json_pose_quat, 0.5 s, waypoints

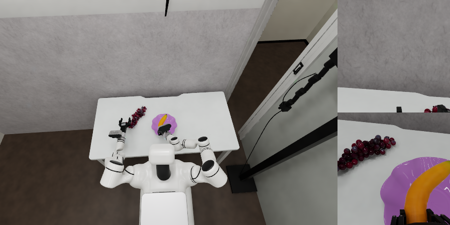R 448 38 54, 62 34 -71, 43 -90 -5, 38. L 521 336 110, 99 -2 -11, -1 -99 16, 63. Camera -188 -29 1414, 51 0 -86, 1 -100 0
{"right": {"position": [0.448, 0.038, 0.054], "rotation": [0.108, -0.904, -0.194, -0.365], "gripper": 0.038}, "left": {"position": [0.521, 0.336, 0.110], "rotation": [0.063, 0.743, 0.052, 0.664], "gripper": 0.063}}

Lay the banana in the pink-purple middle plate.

{"right": {"position": [0.447, 0.038, 0.051], "rotation": [0.108, -0.904, -0.193, -0.365], "gripper": 0.000}}
